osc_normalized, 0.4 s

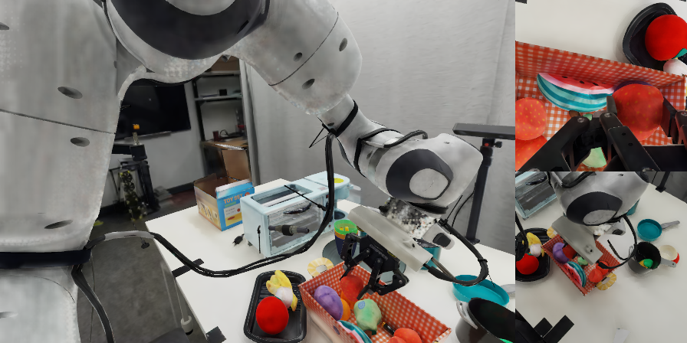R 497 -2 162, -37 35 -86, -1 92 38, 42. Camera 104 -282 570, 52 81 -28, 82 -56 -10

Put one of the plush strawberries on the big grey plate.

[0.181, 0.123, 0.009, -0.030, -0.075, 0.074, 0.95]
